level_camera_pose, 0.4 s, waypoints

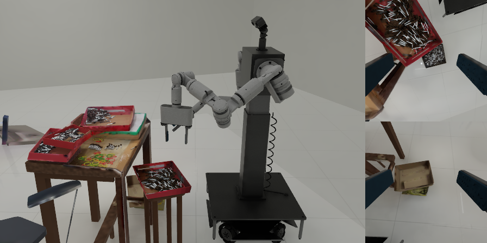R -64 914 2376, -74 68 -1, -2 -1 100, 94. L -31 674 1571, 0 100 0, 95 1 -30, 94. Base. Camera 970, 0 34 94, 100 0 0
R484729844426568499498499600094 L492669643500600500595501470094 B500500500

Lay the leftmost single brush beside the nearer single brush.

L492669643499600500595501470094 B518505484
